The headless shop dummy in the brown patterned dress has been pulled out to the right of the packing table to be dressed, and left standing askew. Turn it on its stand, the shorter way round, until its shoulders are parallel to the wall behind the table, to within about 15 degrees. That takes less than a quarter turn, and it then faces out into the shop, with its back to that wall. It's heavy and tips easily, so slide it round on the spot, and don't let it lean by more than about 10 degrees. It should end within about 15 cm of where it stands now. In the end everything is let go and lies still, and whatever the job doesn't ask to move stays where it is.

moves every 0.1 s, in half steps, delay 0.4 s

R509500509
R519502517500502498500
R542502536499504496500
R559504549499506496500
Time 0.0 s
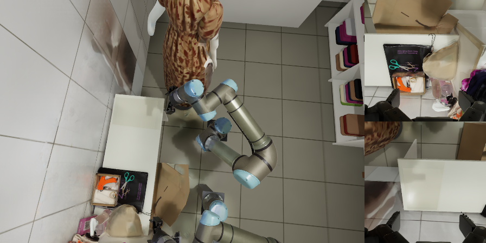C578 R479760335452588505491501400087 L463759169451587504491499400088

R582502572499508496500
R592504580499510494500
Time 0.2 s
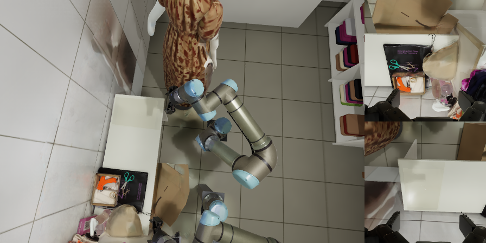C578 R482761337453588505490501400087 L463759169451587504491499400088

R606502590499512494500
R610502592501512496500
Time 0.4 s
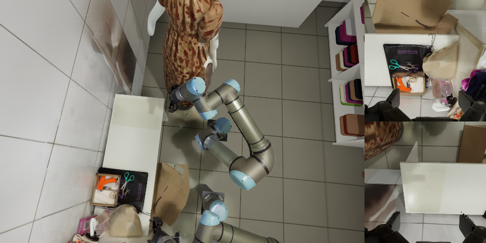C578 R488761342454589506488501401087 L463759169451587504491499400088

R616500595502512500500
R616500595502510502500
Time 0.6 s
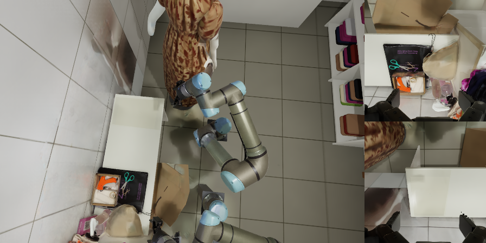C578 R497762349457590507485501401087 L463759169451587504491499400088

R622496594503510506500
R627496595503510508500
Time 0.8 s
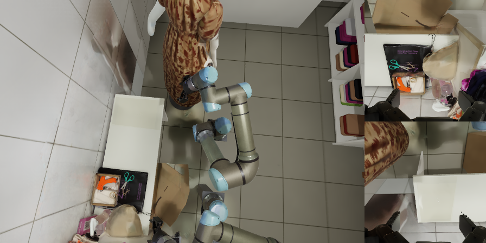C578 R507762358458590509481501402087 L463759169451587504491499400088

R633492594506510513500
R635492596506510515500
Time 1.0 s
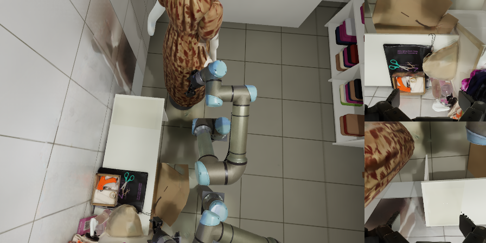C578 R518762366458590511478501402087 L463759169451587504491499400088

R635488598509510521500
R632488600510510523500
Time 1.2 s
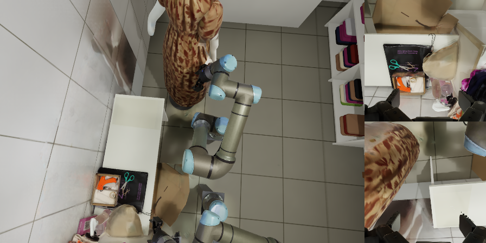C578 R529762375455589513475502403087 L463759169451587504491499400088

R616488605515510528500
R604490607515510530500
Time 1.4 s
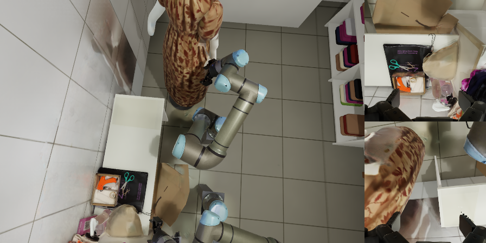C578 R539761381452587516473503404087 L463759169451587504491499400088

R576492609517510532500
R558494612517510532500
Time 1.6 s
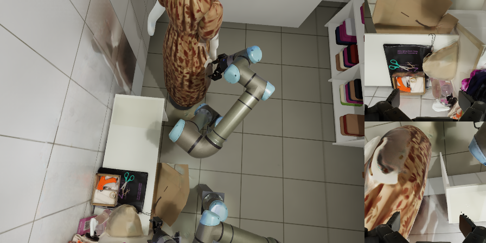C578 R553760393445581521469504405087 L463759169451587504491499400088

R528498609519510531500
R513500605519508529500
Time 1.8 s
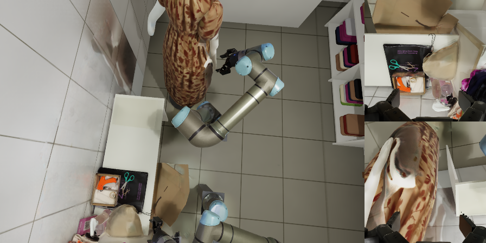C578 R562759403439574527465505406087 L463759169451587504491499400088

R496502588516506524500
R492504576513506520500
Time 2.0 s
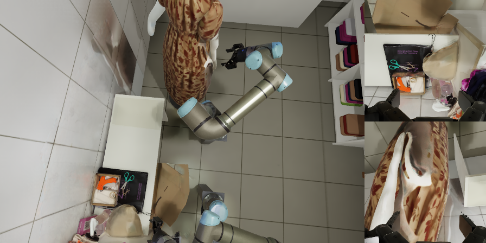C578 R567759413432566533462506408087 L463759169451587504491499400088

R490504550508504515500
R494502535506504509500
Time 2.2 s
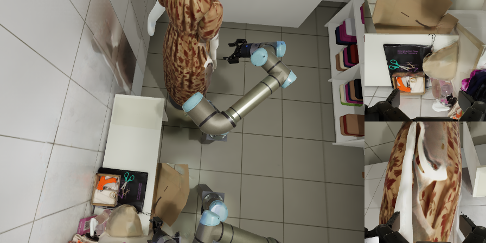C578 R568758420429559537459508409087 L463759169451587504491499400088

R496500515
R499500508
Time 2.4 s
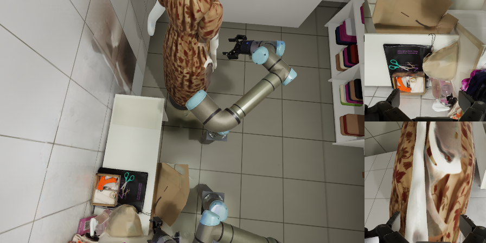C578 R567759428425552542456509410087 L463759169451587504491499400088

hold
hold
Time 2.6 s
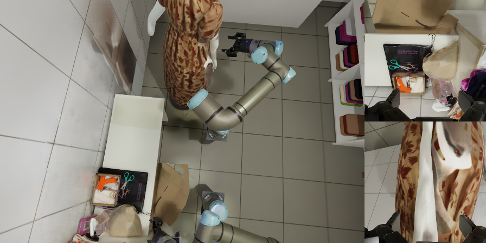C578 R566759430424549543456509411087 L463759169451587504491499400088

hold
R487508508
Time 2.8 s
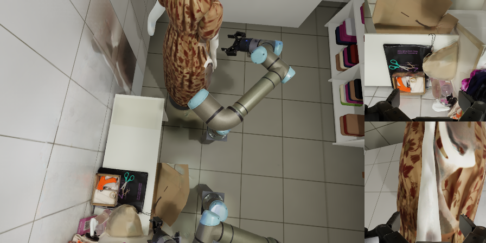C578 R566759431424549543455510411087 L463759169451587504491499400088

R474518514502500502500
R453532524
R444536529
R438538532
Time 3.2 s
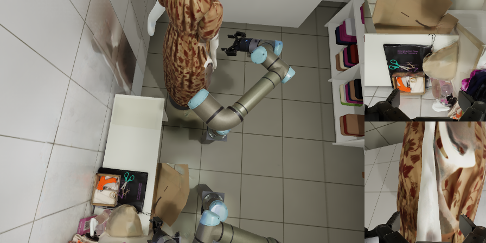C578 R566759432425549544455510411087 L463759169451587504491499400088

R440536532
R455528523
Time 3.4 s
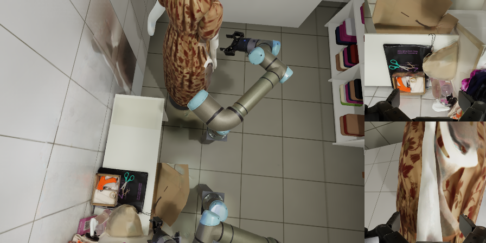C578 R562762434424548544455510411087 L463759169451587504491499400088

R468520517
R487508508500498500460
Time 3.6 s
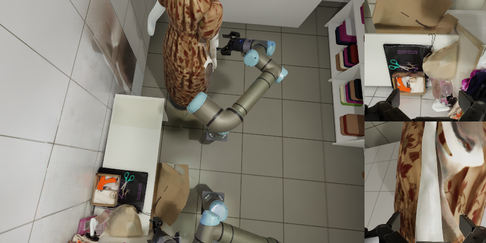C578 R556765437424548544455510411087 L463759169451587504491499400088

R494504503500498500460
R500500500500500500460
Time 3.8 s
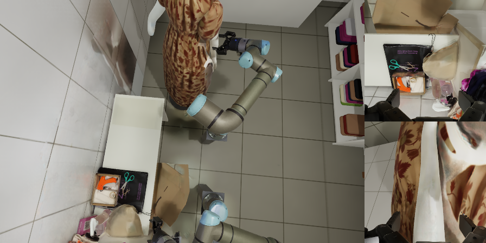C578 R551769440424548544455510411087 L463759169451587504491499400088

R500500500500500500460
R500500500500500500460
